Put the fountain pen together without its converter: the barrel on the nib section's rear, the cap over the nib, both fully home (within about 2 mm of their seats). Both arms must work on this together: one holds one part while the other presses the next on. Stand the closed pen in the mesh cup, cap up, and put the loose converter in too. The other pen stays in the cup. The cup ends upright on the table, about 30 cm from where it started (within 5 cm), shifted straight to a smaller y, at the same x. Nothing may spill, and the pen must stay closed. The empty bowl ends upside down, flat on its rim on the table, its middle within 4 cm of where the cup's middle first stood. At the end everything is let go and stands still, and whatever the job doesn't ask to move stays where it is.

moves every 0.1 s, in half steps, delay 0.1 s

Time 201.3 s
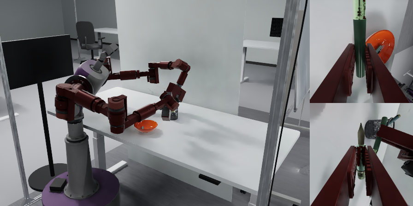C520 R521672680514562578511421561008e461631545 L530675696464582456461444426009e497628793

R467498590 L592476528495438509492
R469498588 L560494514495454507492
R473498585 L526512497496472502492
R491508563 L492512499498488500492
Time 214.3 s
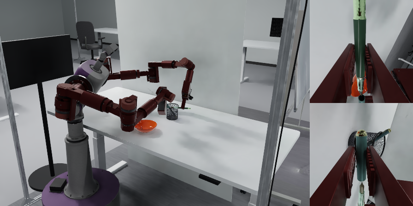C520 R518674700514562578509421561011e469638560 L547675695477580444487440421009e497629797

R514502499
R522500498
R526500497
R526500495
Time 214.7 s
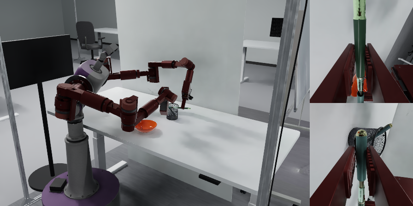C520 R522674700514562578509421561011e469639561 L547675695477579444487440421009e497629797

R526500495
R526500497
R526498497
R524498497
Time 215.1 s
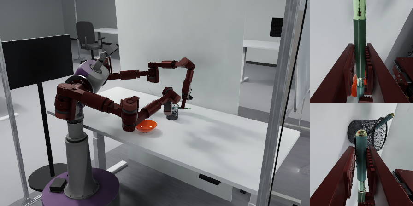C520 R528674699514562578509421561011e470639563 L547675695477579444487440421009e497629797

R520500498
R516500496
R514500499
R512500499
